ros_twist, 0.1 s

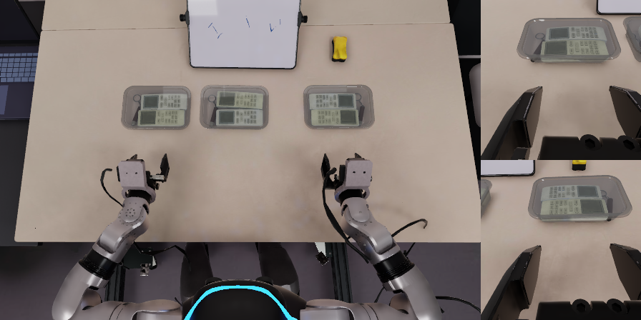R 315 -237 76, 88 -1 -47, -1 -100 1, 65. L 327 212 75, 88 -3 -48, -4 -100 0, 66. Camera 153 -13 846, 21 1 -98, -2 -100 -2

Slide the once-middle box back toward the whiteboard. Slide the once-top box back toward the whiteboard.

right_twist: {linear: {x: -0.006, y: -0.001, z: -0.004}, angular: {x: 0.02, y: 0.02, z: 0.03}}
right_gripper: {position: 0.066}
left_twist: {linear: {x: 0.000, y: 0.000, z: 0.000}, angular: {x: -0.01, y: -0.01, z: -0.03}}
left_gripper: {position: 0.066}
